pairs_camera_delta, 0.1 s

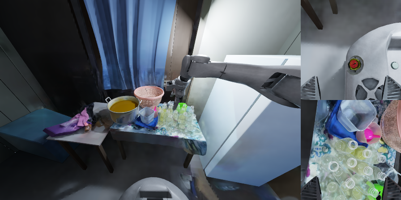R 181 18 685, -7 60 80, -1 -80 60, 119. L -228 654 457, 1 64 77, 100 0 -1, 119. Base. Head 0 30. Camera 673, 0 -86 -50

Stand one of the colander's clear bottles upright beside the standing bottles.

R: position x=+0 y=+0 z=+0 | L: rotation rx=+0.0 ry=+0.0 rz=+0.1 | base forward=+9 left=+2 turn_left=+0.2
